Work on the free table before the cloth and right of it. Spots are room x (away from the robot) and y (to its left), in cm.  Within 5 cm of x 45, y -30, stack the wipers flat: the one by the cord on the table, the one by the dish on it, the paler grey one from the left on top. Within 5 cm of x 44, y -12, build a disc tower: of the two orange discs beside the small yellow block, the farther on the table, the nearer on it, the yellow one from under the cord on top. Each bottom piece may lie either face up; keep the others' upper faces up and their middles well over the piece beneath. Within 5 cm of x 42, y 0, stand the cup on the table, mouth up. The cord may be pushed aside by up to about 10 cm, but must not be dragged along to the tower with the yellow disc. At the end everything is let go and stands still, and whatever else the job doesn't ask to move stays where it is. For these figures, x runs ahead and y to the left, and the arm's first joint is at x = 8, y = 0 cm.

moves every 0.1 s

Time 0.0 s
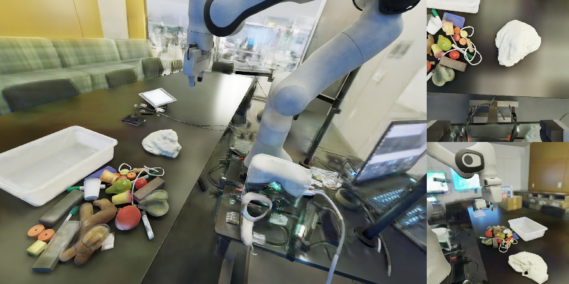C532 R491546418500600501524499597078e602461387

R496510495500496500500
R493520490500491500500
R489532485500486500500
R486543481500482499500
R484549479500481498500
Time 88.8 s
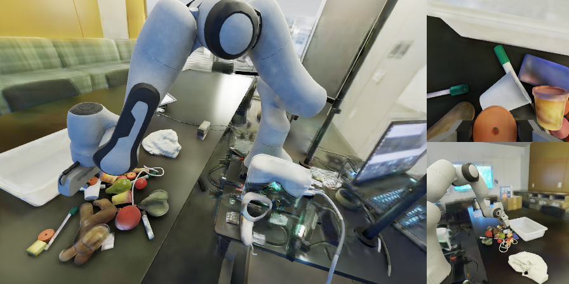C532 R413625358479598505517498599035e504497368

R541484532
R540484531498501498500
R540484531
R539484531
R539484530497500499500
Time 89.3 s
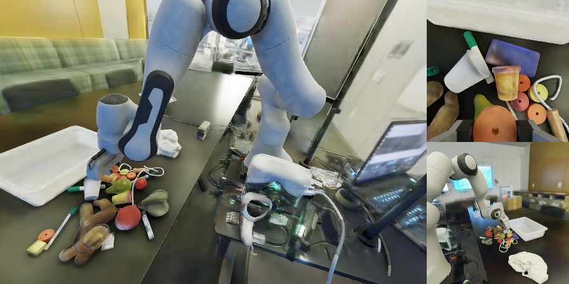C532 R425622372480598506519498598035e508488374

R538484530497501499500
R538484529497501499500
R537484528
R537484528
R537484527497500500500
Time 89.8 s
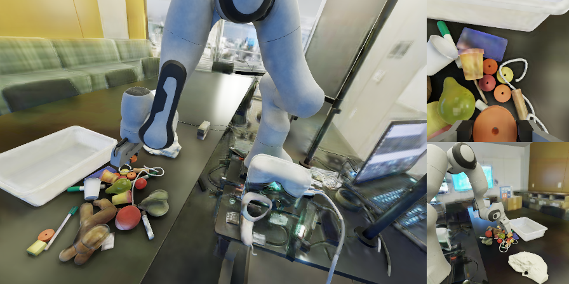C532 R437619386481598506522498598035e512481382

R537483528
R536483528497500500500
R536483528
R535483527498500499500
R535483527
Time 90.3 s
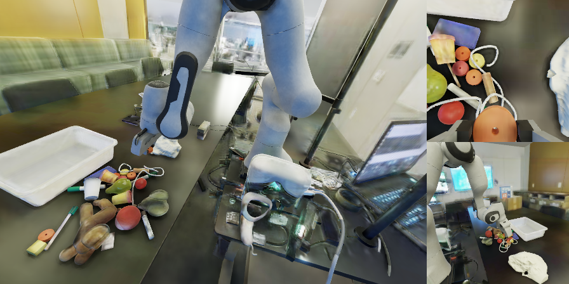C532 R449616399482598506524499597035e516474390

R534484527498500500500
R533484527
R533484528
R533484528498499500500
R533483528
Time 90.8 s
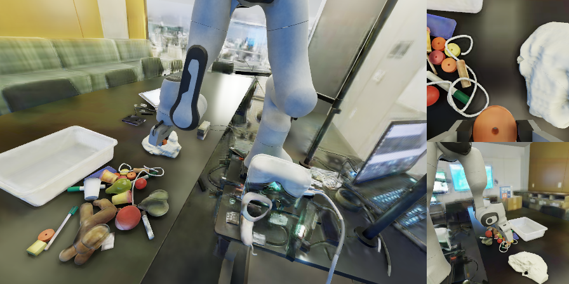C532 R461613412483598505527499596035e522470399

R532483527499499500500
R532483528
R532484528
R531485528499498501500
R531487529
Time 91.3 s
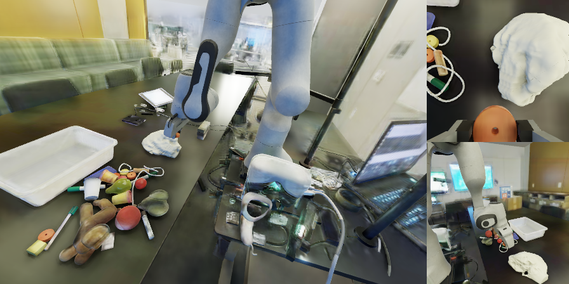C532 R473610425483598505529500596035e530466407

R531489529499498501500
R530497528499499501500
R528504527
R524516523500499501500
R520525520
